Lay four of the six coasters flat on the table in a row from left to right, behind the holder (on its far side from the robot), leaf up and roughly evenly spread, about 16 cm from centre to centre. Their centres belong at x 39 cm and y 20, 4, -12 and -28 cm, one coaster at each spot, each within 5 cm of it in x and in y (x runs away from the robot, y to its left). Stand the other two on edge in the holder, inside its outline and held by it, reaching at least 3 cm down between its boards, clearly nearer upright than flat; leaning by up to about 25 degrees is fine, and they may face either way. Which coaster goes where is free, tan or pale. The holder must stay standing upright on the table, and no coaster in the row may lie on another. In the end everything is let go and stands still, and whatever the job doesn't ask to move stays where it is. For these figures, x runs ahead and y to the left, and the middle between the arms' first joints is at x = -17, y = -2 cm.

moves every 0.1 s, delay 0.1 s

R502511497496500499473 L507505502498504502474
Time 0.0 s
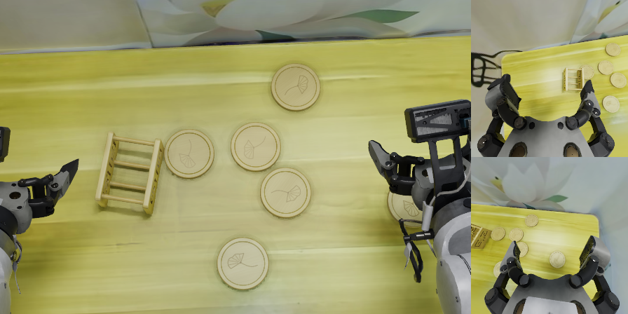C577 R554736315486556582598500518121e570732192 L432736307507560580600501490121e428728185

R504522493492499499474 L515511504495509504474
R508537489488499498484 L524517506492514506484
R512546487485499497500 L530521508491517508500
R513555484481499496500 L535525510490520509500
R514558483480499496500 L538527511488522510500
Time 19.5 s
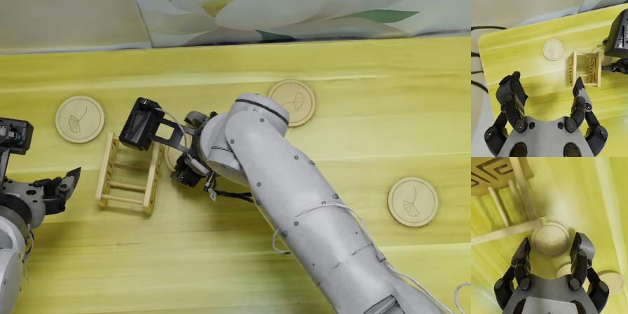C577 R478789319462591515539501592077e544712246 L431759308508574566599501487094e379697203

R500501500500500500481
R500500500500500500481
R500500499500500500481
R501493499
R501486499
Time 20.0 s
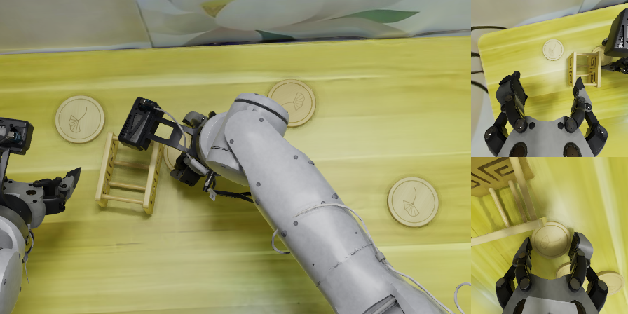C577 R478787319462591516538500592077e545713245 L431759308508574566599501487094e379697203

R513485502500503500490
R525487504500505500490
R543493508499507500490 L509495502498501500500
R554496510499508500490 L517490503497501500500
R561499512500509500490 L535492508497502500500
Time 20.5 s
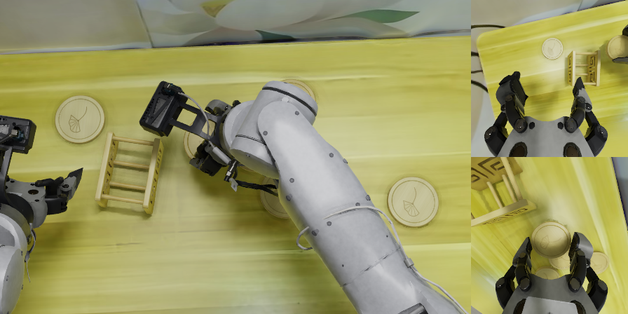C577 R492780323464591519546500589077e553716243 L434757308508576564599501487094e382699207

R561500511500509500490 L547499509496503501500
R562502510499509499490 L556505511495504500500
R561503511499509499490 L559508512495504501500
R561504511500509500490 L559512512494504501500
R561504510500509500490 L560513512494505501500e548517532
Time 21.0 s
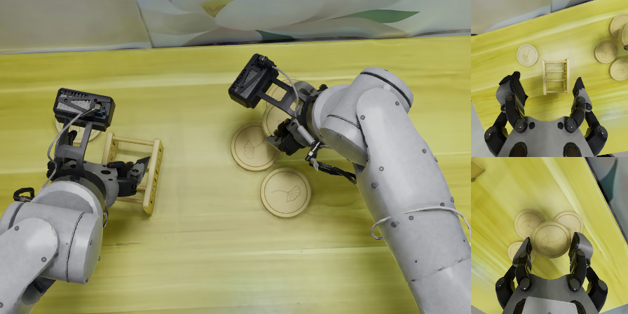C577 R521779330467591525559500581077e567717241 L461761313510582556598501480094e397707222

R561506510499510499490 L557515512494504501500e551515528
R560507511499510499490 L559517510494503500500
R556509510500508500490 L556519510494503501500
R553507512500508500490 L556520510494504502500
R542510509500507499490 L550521509494504502500
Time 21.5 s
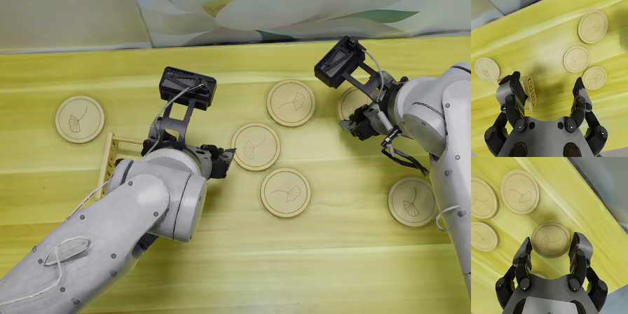C577 R549784336471591528571501571076e577716241 L489771319512588545597500474094e422711236

R532511507500505500490 L544520509495503501500
R516511503 L532519506496502501500
R508510501 L524518504497501501500
R501506501 L513514502
R499504500 L506509500498501501500
